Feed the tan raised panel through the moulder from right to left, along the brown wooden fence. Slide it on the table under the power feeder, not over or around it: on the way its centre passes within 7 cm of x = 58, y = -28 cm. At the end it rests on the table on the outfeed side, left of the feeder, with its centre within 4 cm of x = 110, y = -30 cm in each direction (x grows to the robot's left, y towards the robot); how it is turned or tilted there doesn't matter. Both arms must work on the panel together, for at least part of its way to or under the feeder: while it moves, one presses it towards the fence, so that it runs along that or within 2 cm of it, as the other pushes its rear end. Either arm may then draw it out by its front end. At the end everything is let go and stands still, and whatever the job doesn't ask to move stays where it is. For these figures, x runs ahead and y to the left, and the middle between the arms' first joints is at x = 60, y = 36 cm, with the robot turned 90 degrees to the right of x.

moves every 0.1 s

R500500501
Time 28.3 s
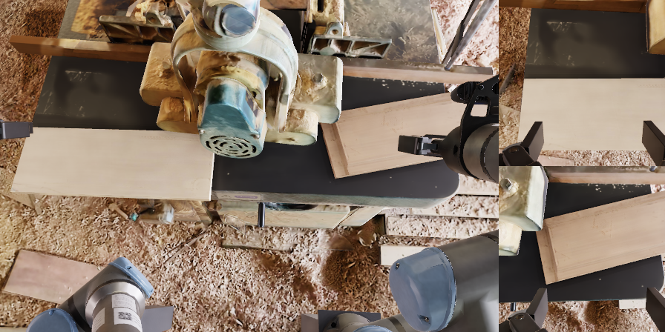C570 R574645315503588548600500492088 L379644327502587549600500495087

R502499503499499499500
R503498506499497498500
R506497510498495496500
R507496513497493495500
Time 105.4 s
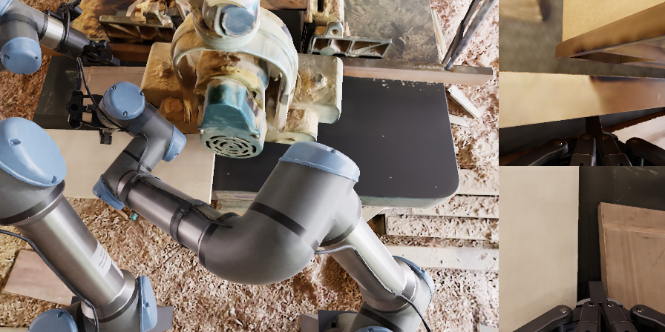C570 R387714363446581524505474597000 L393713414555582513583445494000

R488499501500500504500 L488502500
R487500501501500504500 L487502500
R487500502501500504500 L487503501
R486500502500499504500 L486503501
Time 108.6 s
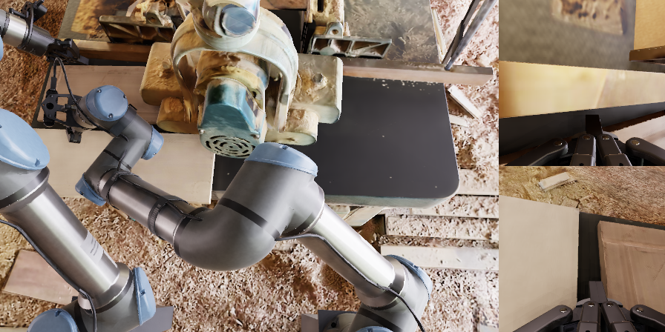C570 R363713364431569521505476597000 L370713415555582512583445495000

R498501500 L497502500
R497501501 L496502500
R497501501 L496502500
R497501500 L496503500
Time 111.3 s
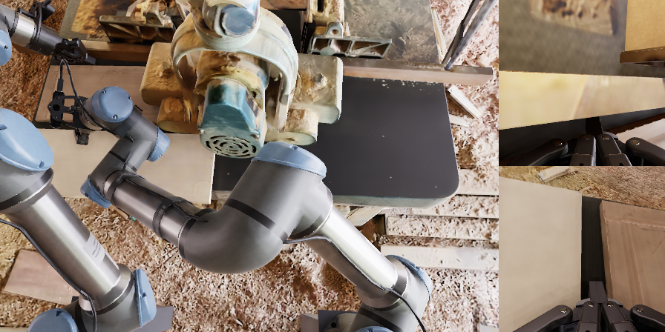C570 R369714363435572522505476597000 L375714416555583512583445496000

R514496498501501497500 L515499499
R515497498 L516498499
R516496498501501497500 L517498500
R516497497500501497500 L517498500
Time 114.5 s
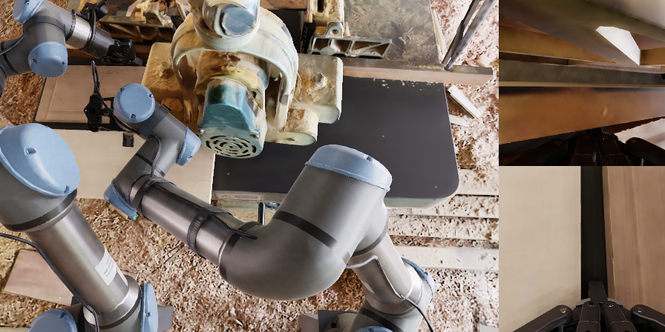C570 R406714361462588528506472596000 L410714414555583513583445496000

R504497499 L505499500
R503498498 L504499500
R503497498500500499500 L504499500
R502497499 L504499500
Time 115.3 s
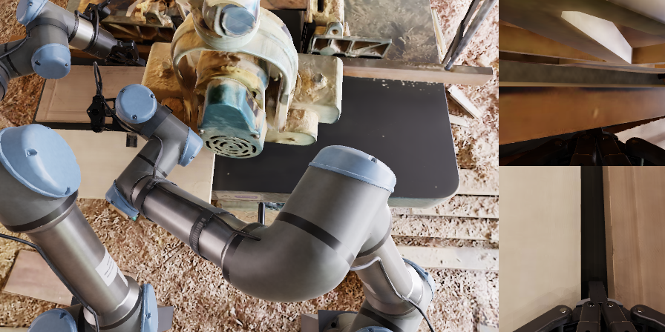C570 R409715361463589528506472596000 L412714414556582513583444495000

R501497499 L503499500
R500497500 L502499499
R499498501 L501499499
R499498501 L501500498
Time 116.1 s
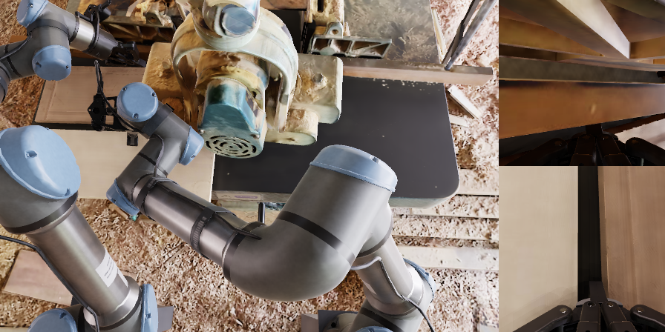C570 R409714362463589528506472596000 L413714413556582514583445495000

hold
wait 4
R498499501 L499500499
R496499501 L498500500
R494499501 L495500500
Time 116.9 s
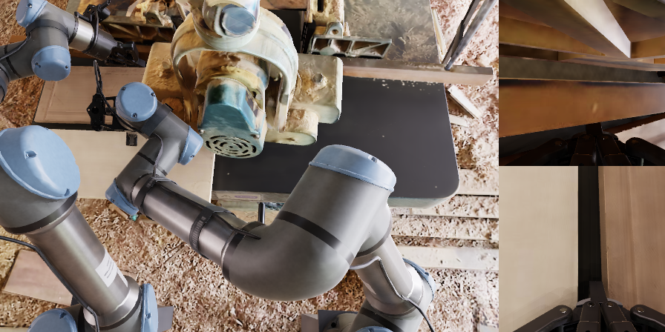C570 R408714362463589528505472596000 L412714413556582514583444495000

R492499501500500502500 L494500500
R490499501 L492500500
R489499502500499503500 L491501500
R488498502500499503500 L490501501
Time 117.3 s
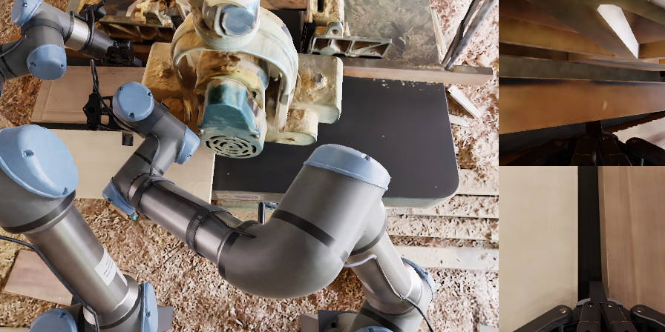C570 R405714362461588527506472596000 L409713413556582514583444495000

R488498502500499503500 L490502501
R489498502500499503500 L489502501
R489499502 L489502501
R488499502500499503500 L489502500
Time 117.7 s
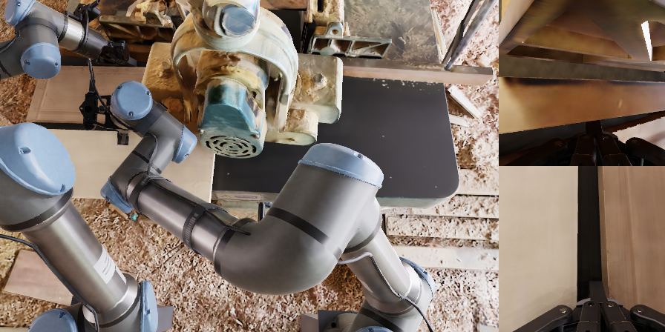C570 R401714362458587527505473596000 L406713413556582514583444495000

R488499502500500503500 L490502501
R488498501500500504500 L490502500
R489498502501500503500 L490502501
R488498502501499503500 L489502500
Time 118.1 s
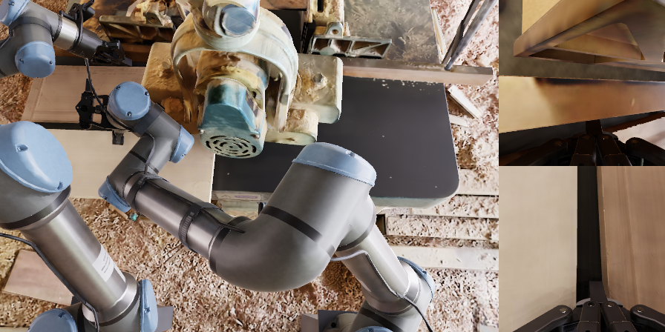C570 R397714363454585526506473596000 L402713414556582514583444495000

R488498502500499503500 L490502501
R488499501500499503500 L490502500
R489499502500499503500 L490502501
R489499502500499503500 L489502501
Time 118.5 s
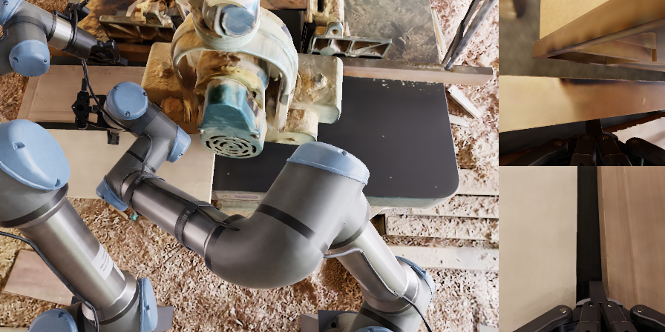C570 R393714363451583526505474596000 L399713414556582514583444495000

R488498502500499504500 L488502501499501501500
R487498502500499504500 L488502501
R486499502501499504500 L487502501
R485499502500499504500 L486502501
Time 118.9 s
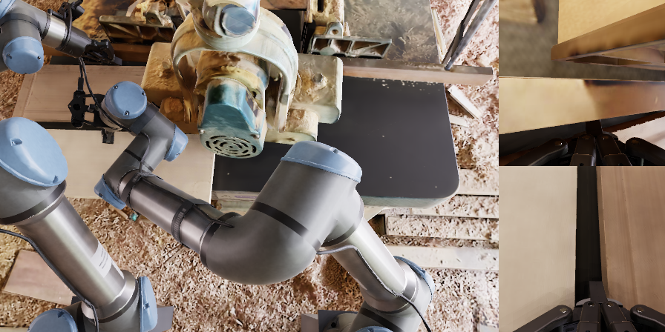C570 R389714363447581525505474596000 L394713414555582513583445494000

R485499502500499504500 L486502501
R484498502500499504500 L485502501
R484499502500499504500 L485502501
R483499502500499504500 L484502501
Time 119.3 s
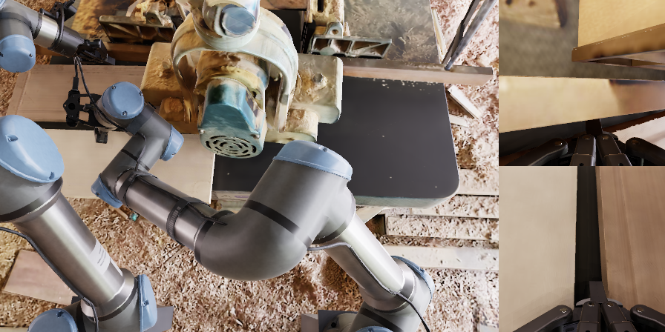C570 R383714364443579524505475597000 L389713415555582513583445494000

R483499502500499505500 L484502501
R484499502500499504500 L484502501498500500500
R484499502500500504500 L484502501
R484499502500500503500 L484502501
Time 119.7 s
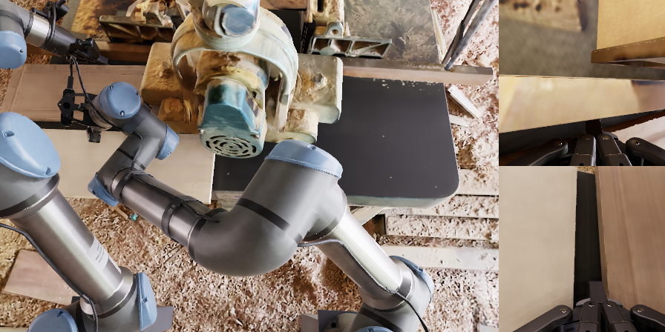C570 R377714364439576523505475597000 L383713415555582512583445495000

R483499502500500503500 L483502501
R483499502500499503500 L483502501
R484499502500499503500 L484502501
R484499502500499504500 L484502501
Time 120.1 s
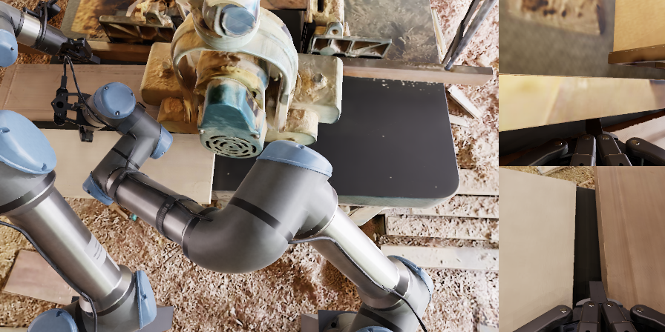C570 R372714365436573522505476597000 L378713416555582512583445495000

R484499502500499503500 L484502501
R484499502500499503500 L484502501
R484500502500500503500 L484502501
R484500502500500503500 L484502501
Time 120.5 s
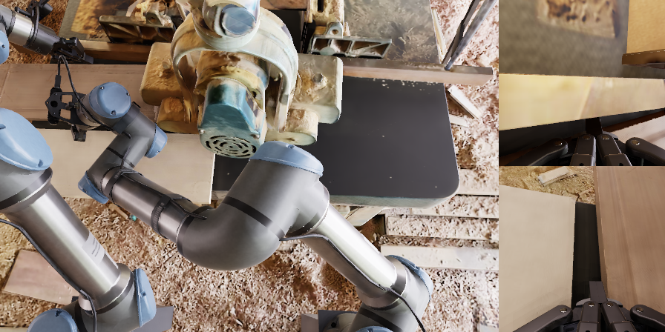C570 R366713365433571521505476597000 L372713417555582512583445495000

R484500502500500503500 L484502501
R484500502500499503500 L484502501
R485500502500499503500 L484502501
R490500502 L489502501
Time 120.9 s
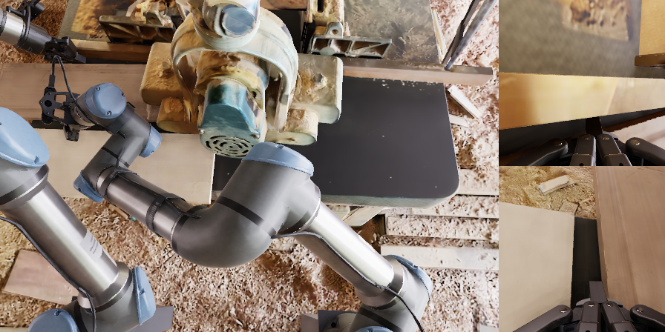C570 R360713366430568520505476597000 L367713417555582512583445495000

R491500501500500502500 L490502501499501500500
R491500501 L491502500
R489500501500500502500 L489502500
R490500501500499502500 L490502500
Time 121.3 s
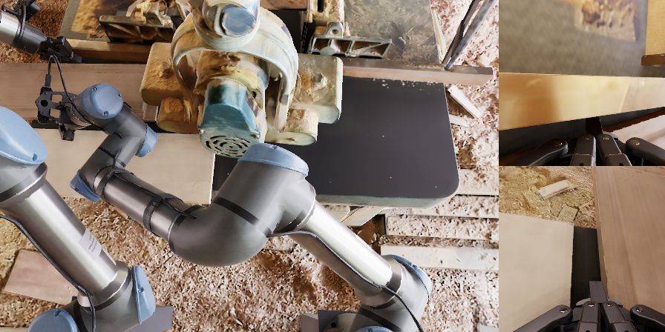C570 R357713366429567520505476597000 L364713417555583511583445495000

R492500501 L491502501
R492500501500500502500 L491502501
R493500502 L492502501
R495500501 L494502500
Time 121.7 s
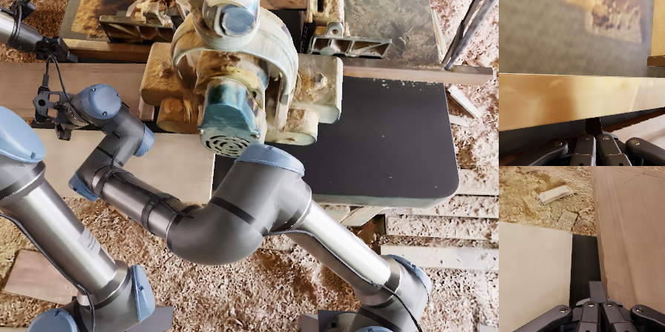C570 R355713367427565520506477597000 L361713418555583511583445495000

R495501501 L495502500
R496501500500499501500 L495502500
R494501500 L494502500
R496501500 L494502500
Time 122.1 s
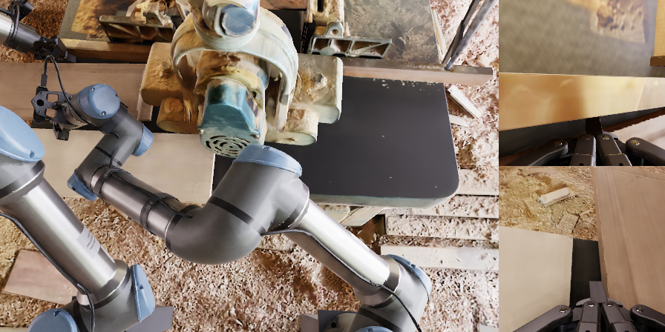C570 R353713367426565519505477597000 L359713418555583511583445495000

R495500501 L495502500
R496500501500500501500 L495502500
R496501501 L496502500
R497501500 L496502500
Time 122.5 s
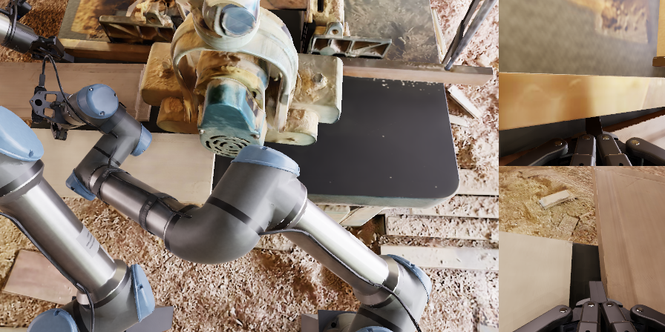C570 R351713367425564519505477597000 L358713418555583511583445495000

R497501501 L496502500
R497501501 L496502500
R497501501 L496502500
R498501500500500501500 L497502500
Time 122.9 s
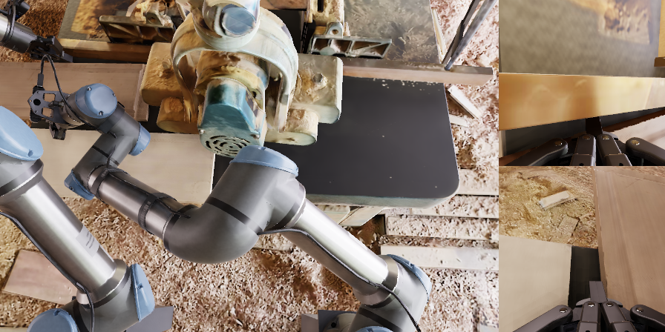C570 R350713367425564519505477597000 L357713418555583511583445495000

R498501500 L497502500
R498501499 L497502500
R499501498 L498502502
R500501497 L499502502
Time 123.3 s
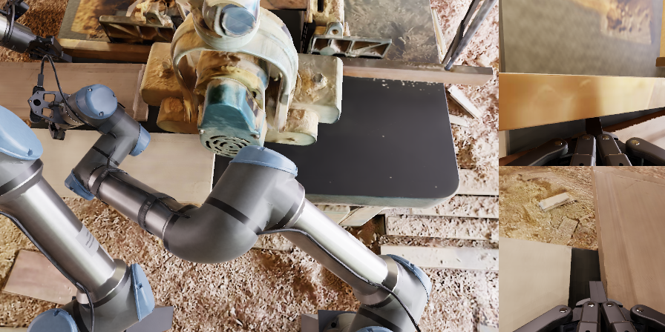C570 R350713367425563519505477597000 L356714418555583511583445495000

R500501496 L499501503
R499499496 L500500503
R498497497 L500500503
R498497498
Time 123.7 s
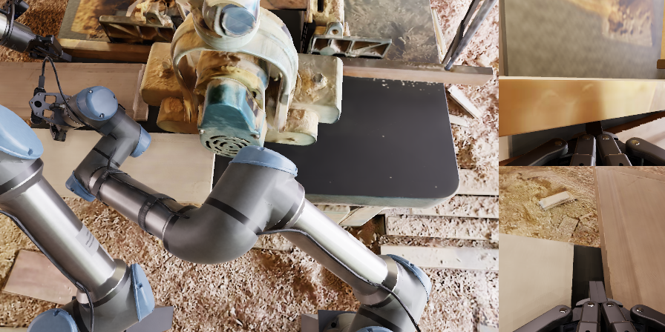C570 R350714367425563519505477597000 L356713419555583511583445495000

R499497498
R499497498
R499498498
R499497498
R499497498
R499497498
R499498499
hold
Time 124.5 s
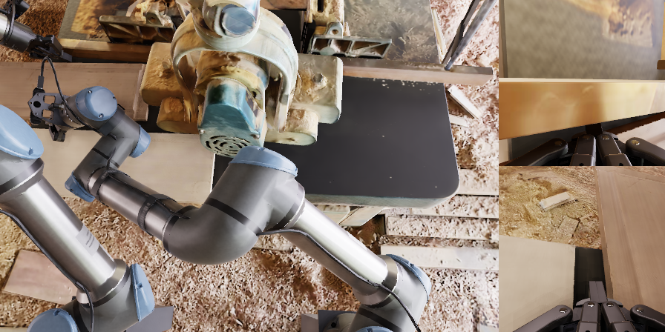C570 R350713366425563519505477597000 L356714419555583511583445495000

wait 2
R500493500 L500494500
R500487500 L500488500
R500488500 L500489499
R499489500 L500487499
R499489500 L500485499
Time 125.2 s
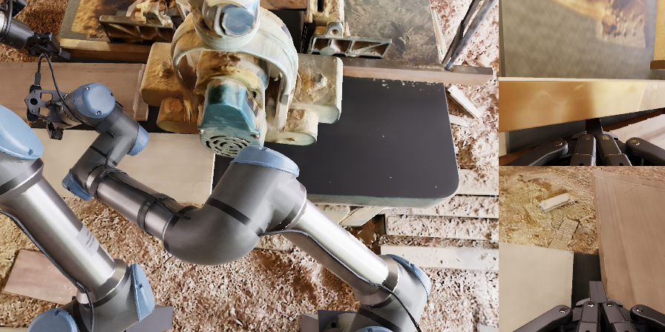C570 R350710366425563519505477597000 L356710419555583511583445495000

R499485500 L500481500
R500485500 L500481500
R500487500 L500483500
R500487500 L500482499
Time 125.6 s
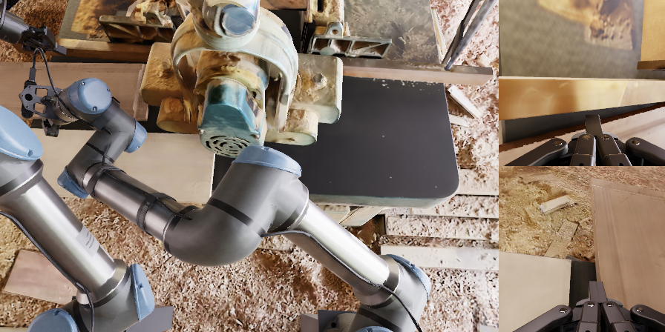C570 R350705366425563519505477597000 L356705419555583511583445495000

R500488501 L500482500
R500487500 L500480500
R500488500 L500481500
R500487500 L500480499
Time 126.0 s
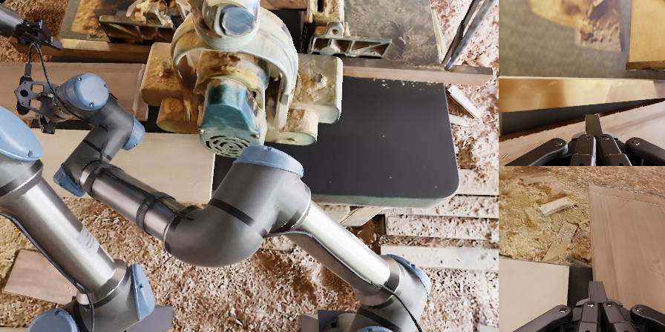C570 R350702366425563519505477597000 L356700419555583511583445495000

R500491501 L500487499
R500491501 L500486500
R500491501 L500485500
R500490500 L500484500
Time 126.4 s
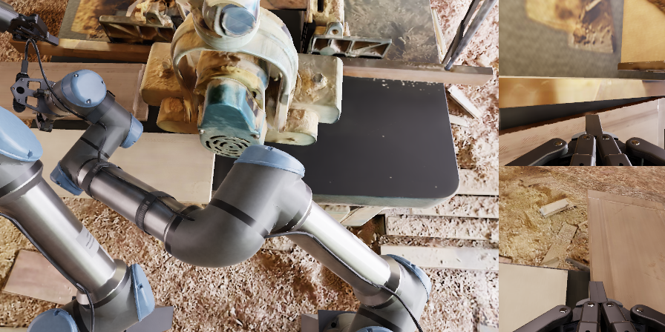C570 R350698366425563519505477597000 L356694419555583511583445495000

R500493500 L500490499
R500497500 L500495499
L500497499
L500497499
L500497499
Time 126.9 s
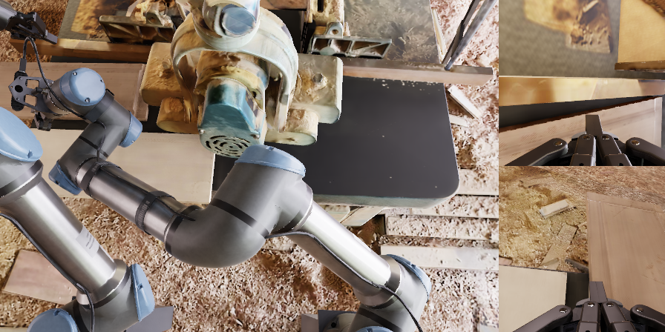C570 R350697366425563519505477597000 L356693419555583511583445495000

L500498499
hold
hold
hold
